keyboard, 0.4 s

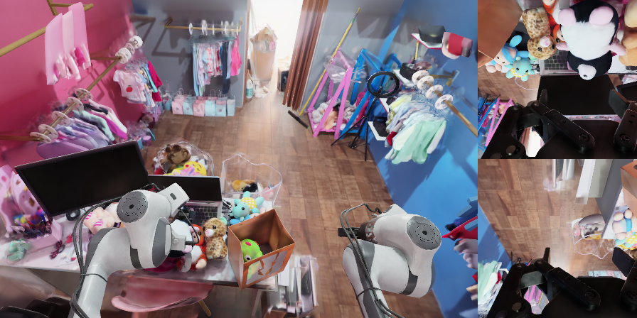R 421 770 406, 5 89 46, -100 2 8, 88. L -200 752 462, 6 87 48, -100 2 8, 87. Camera 1163, 2 71 70, 100 -2 0

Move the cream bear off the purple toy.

L> a60 f13 w36 k8 e3 l5
